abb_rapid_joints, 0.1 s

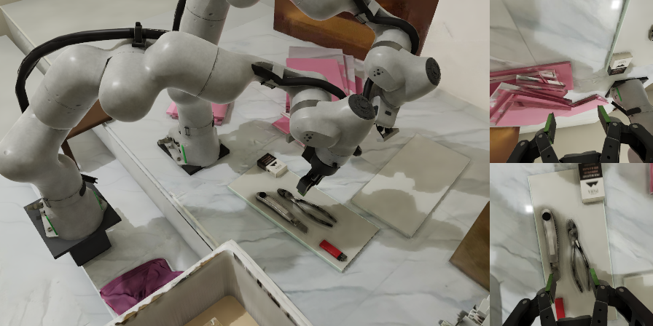R joints 43 42 6 -78 8 107 -138, 426 304 132, -28 -2 -96, -7 100 0, 58. L joints 45 18 -12 -110 21 91 22, 327 544 194, -64 -5 -77, 7 -100 0, 73. Camera 879 -331 970, -54 47 -70, 66 75 0
T_ROB_R: MoveAbsJ [43.3,41.7,5.5,-77.7,7.7,107.0,-137.8], vmax, fine, tool0;
T_ROB_R: g_MoveTo 58.4;
T_ROB_L: MoveAbsJ [44.7,18.0,-11.9,-110.0,21.3,90.6,22.2], vmax, fine, tool0;
T_ROB_L: g_MoveTo 72.6;

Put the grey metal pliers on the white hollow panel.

Stop;
